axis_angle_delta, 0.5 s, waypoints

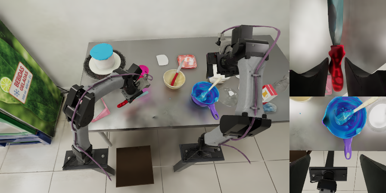R 278 -352 311, 47 0 -88, 1 -100 1, 87. L 303 74 78, 14 -18 -97, -87 -49 -3, 28. Camera -169 12 890, 51 -3 -86, -6 -100 0

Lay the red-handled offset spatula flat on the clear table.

right position: 0.0 0.0 0.0
left position: -1.5 -2.1 -1.5; rotation: 0.02 -0.03 1.00 27.1; gripper: 0.0
